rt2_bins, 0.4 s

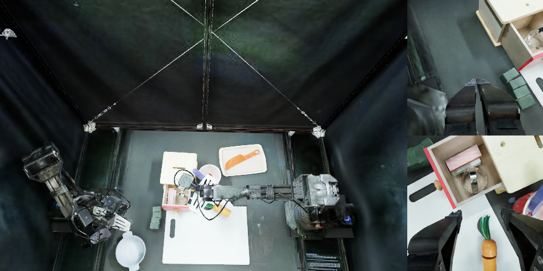R 48 37 154, 17 40 -90, 90 -44 -2, 50. L 3 305 160, 70 -29 -66, -39 -92 0, 0. Camera -208 9 1232, 44 -1 -90, 2 -100 1

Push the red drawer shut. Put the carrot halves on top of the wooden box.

0 120 95 119 124 131 126 42 121 112 123 128 128 127 255
